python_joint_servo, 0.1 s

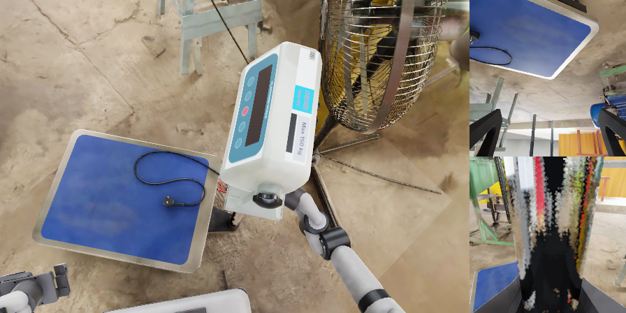R joints -60 102 -75 -119 84 -33 -41, 421 -243 600, 66 75 2, 75 -66 0, 34. L joints 51 76 111 -141 16 -67 -85, 279 253 507, 56 -2 -83, -3 100 -5, 89. Camera 111 -87 1440, 38 -14 -91, -17 -98 8
right.servo_j([-1.056, 1.773, -1.301, -2.082, 1.471, -0.568, -0.709])
right.gripper.move(0.034)
left.servo_j([0.895, 1.331, 1.937, -2.457, 0.280, -1.163, -1.483])
left.gripper.move(0.089)

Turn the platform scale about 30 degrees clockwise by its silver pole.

right.servo_j([-1.055, 1.817, -1.335, -2.101, 1.458, -0.588, -0.695])
right.gripper.move(0.000)
